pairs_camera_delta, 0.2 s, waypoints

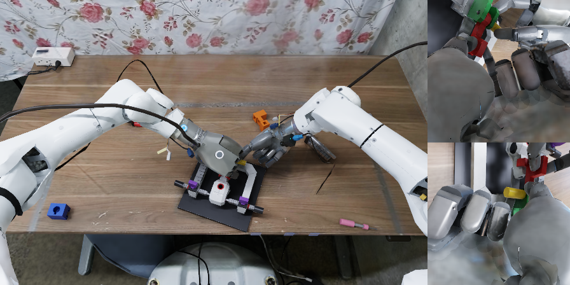R 73 51 894, -74 67 6, -26 -20 -94, 23, tips -50 -137 238, -48 -167 237, -18 -133 140, 0 -134 138, 15 -145 126. L 35 71 868, 27 15 95, 93 19 -30, 8, tips -56 155 214, -58 172 215, -27 150 121, -12 153 121, 8 162 108. Camera 866, 0 -55 -84

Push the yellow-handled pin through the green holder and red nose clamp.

R: position x=+1 y=-2 z=+2 rotation rx=+0.5 ry=+0.3 rz=-0.1 grip=+4 thumb thumb_x=+0 thumb_y=-1 thumb_z=+0 index index_x=+0 index_y=+0 index_z=+0 little little_x=+0 little_y=+0 little_z=+0 | L: position x=+0 y=+0 z=+0 grip=-8 thumb thumb_x=+0 thumb_y=+0 thumb_z=+0 index index_x=+0 index_y=+0 index_z=+0 middle middle_x=+0 middle_y=+0 middle_z=+0 ring ring_x=+0 ring_y=+0 ring_z=+0
